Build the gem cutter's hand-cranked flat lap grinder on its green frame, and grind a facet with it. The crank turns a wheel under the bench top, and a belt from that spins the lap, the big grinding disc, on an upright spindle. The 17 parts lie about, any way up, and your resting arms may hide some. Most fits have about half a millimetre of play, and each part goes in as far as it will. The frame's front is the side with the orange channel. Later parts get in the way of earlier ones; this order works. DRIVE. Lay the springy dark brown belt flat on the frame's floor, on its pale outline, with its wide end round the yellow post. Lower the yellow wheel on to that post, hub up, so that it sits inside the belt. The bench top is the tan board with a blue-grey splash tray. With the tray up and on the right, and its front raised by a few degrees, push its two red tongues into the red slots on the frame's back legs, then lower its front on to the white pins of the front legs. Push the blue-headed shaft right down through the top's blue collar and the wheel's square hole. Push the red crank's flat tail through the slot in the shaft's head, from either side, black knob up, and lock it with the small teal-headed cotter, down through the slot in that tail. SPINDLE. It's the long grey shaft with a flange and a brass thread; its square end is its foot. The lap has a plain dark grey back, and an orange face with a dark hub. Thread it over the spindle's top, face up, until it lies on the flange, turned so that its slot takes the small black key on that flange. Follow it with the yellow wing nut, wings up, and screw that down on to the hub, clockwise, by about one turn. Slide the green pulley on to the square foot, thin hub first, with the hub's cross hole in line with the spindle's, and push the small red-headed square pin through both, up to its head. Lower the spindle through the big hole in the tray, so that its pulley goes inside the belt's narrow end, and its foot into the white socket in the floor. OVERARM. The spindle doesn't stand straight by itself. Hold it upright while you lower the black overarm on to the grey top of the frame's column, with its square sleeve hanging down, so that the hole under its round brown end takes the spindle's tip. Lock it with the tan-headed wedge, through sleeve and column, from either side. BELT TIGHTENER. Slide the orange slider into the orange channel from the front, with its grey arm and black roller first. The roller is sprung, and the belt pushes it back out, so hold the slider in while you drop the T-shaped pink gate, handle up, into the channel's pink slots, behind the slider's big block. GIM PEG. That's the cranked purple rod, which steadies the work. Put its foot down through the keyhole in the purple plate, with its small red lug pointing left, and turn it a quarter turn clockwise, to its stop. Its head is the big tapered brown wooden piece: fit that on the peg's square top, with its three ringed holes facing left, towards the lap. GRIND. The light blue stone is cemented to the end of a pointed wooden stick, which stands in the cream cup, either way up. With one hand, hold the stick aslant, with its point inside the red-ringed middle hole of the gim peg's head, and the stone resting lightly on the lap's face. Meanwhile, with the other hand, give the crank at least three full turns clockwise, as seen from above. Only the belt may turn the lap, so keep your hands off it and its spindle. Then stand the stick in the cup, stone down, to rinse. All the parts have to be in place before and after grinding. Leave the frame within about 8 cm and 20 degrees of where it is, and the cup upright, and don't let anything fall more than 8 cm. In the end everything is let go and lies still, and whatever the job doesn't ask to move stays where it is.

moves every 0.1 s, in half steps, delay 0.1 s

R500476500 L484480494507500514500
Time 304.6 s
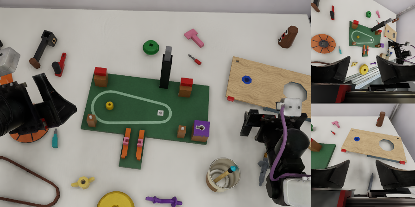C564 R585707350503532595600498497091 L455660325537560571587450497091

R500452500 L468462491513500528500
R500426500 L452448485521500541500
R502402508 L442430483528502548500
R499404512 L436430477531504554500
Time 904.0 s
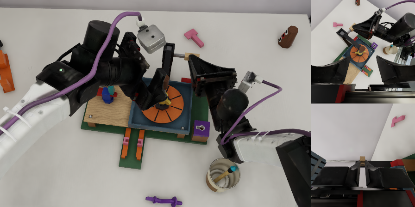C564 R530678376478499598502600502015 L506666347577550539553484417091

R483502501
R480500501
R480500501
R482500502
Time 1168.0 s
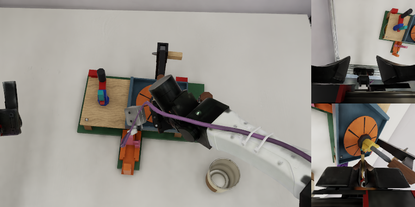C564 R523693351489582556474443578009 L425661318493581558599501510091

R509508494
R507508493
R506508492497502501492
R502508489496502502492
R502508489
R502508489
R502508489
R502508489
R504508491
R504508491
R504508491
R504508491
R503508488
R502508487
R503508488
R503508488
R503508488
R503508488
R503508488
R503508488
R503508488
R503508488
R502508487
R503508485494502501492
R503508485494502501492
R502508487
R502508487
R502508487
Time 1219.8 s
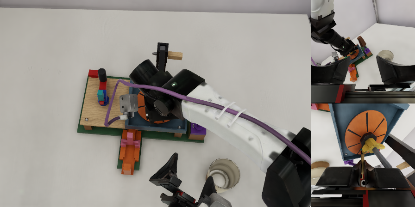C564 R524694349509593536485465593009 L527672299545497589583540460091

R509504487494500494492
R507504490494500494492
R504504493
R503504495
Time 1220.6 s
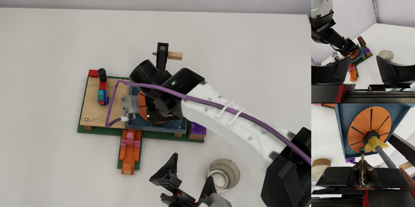C564 R525694348511593534485468594009 L527672299545497589583540460091

R502504501
R500504500
R500504500
R500504500
R500504500
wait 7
R500502500498496506492
R500502500497494512492
R500502500496490517492
R497502498493488522492
R495502497493484524492
R493500496492484526492
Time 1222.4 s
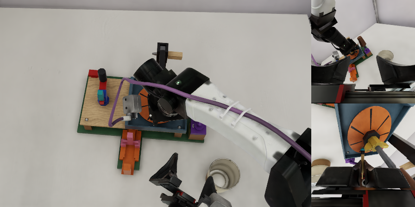C564 R526694348506595532485469594009 L527672299545497589583540460091

R492498494492482526492
R490496493492482526492
R487496491492480526492
R485494490494480527492
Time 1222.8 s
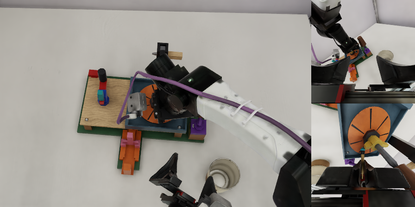C564 R526695348497596529484471594009 L527672299545497589583540460091

R485492490496482521492
R486492488496486517492
R491492489498490511492
R492490490499492509492
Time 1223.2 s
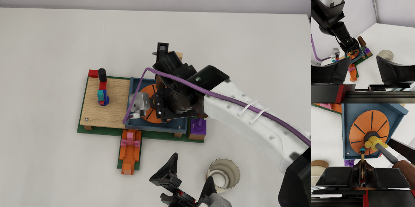C564 R525696348489596527481472594009 L527672299545497589583540460091

R492490490499492509492
R492490490499492509492
R494490491500494507492
R496490492501496506492
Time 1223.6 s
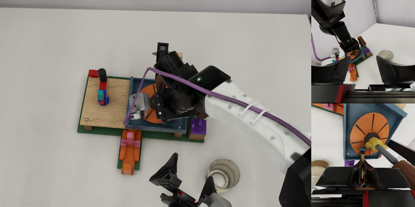C564 R524696348487596526480472594009 L527672299545497589583540460091

R499490494
R501490498
R503492502
R504492505
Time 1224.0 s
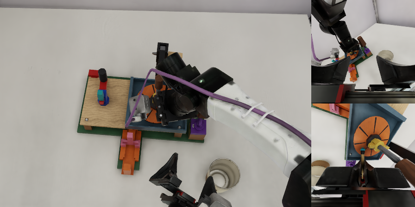C564 R524696346484596524478473594009 L527672299545497589583540460091

R504492505
R504492505
R504492505
R506492506
R504492505
R502494504
R501494503
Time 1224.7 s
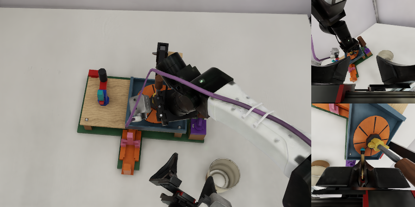C564 R524695347484596525478472594009 L527672299545497589583540460091

R501496503
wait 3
R503498499
R508496498499500497492
R508496498
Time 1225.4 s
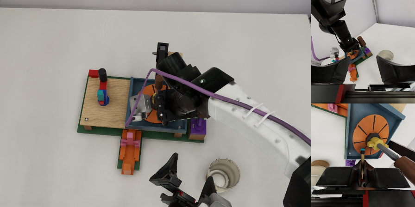C564 R524695347485595526479471594009 L527672299545497589583540460091

R507498497
R504500498
hold
hold
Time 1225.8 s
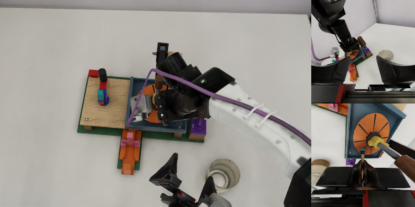C564 R525694346486596525479472594009 L527672299545497589583540460091

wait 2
R504500501501498506492
R508502503501498510492
R508502503502498508492
R502504504502498508492
R499508502
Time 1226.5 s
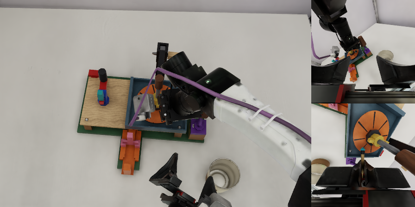C564 R526693346483595526480471594009 L527672299545497589583540460091

R499510502
R499510502
R499510502
R499510502
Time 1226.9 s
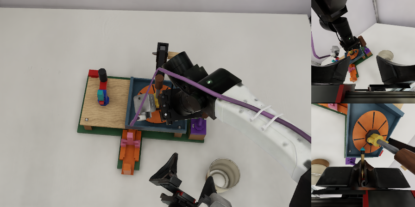C564 R526694347483595527480470593009 L527672299545497589583540460091

R498508499
R501508498
R501506498
R501506498
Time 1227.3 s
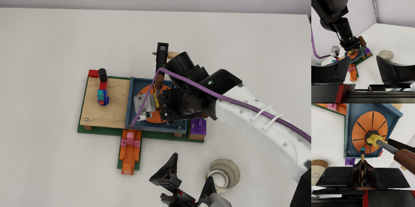C564 R526694347481594527480469593009 L527672299545497589583540460091

R501506496
R501506496
R502506497
R502506497
R501506498
R502506497
R501504498
R501504498
R501504498
R501504498
R501504498
R502504497
R501504498
R501504498
R498502496
R496500495
R496500495
R498500496
R498500496
R498500496
R498500496
R498500496
R498500496
hold
R501498498
R499494497
R498494499
R500496500
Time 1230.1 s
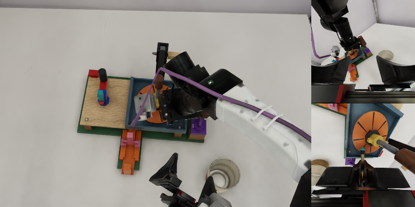C564 R526694347481595526480470593009 L527672299545497589583540460091

R501496503
R499496504
R499496504
R499496504
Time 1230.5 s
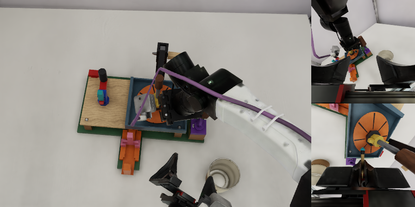C564 R526694346481595526480471594009 L527672299545497589583540460091

R499496504
R499496504
R499496504
R499496504
R499496504
R498496503
R498496503
R498496503
R498496503
R498496503
R498496503
R498496503
R498498503
R499498504
R498498503
R498496503
R498498503
R498498503
R498498503
R498498503501500498492
R501500503501500496492
hold
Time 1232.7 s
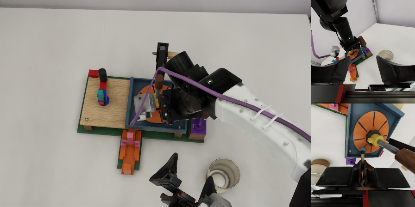C564 R526693347483595526480471593009 L527672299545497589583540460091

hold
hold
hold
hold
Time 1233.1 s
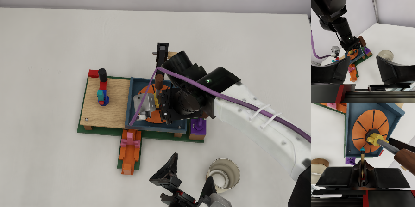C564 R526694347484595526480471593009 L527672299545497589583540460091

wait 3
R500502500501500496492
R502504501500500493492
R503504499500500493492
R503502499
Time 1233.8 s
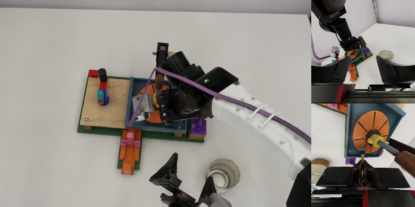C564 R526694347485596526479472593009 L527672299545497589583540460091

R506500499
R504498501
hold
hold
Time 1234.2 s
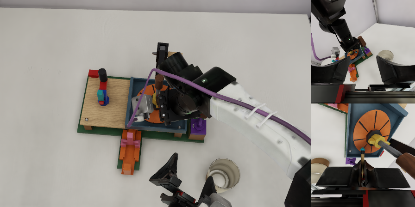C564 R526694347487596526478472594009 L527672299545497589583540460091

hold
hold
R502500501499500497492
R503502502499500494492
R502502501
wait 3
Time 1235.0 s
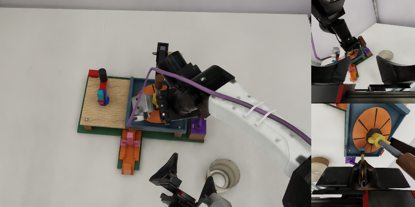C564 R527694347489596525478473594009 L527672299545497589583540460091

hold
R499502497501498496492
R501504498500498493492
R501504498500500493492
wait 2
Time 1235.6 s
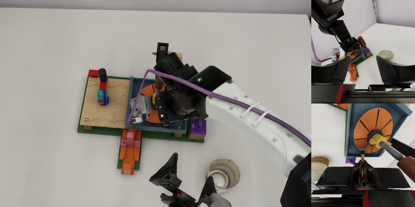C564 R527695347492596525476473593009 L527672299545497589583540460091

hold
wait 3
R503500499499500497492
R504502501499500494492
R503502499
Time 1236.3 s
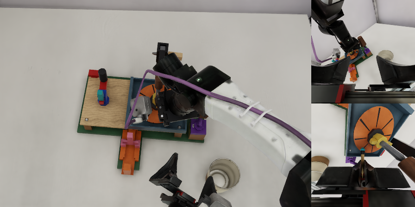C564 R527695347493597525476474594009 L527672299545497589583540460091

hold
hold
hold
hold
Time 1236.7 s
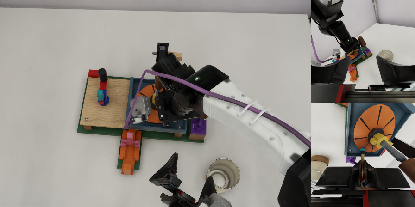C564 R527695347495597525476475594009 L527672299545497589583540460091

hold
R501502498499500497492
R503502499500500493492
R503502499499500494492
R503502499
R504504501
R504504501
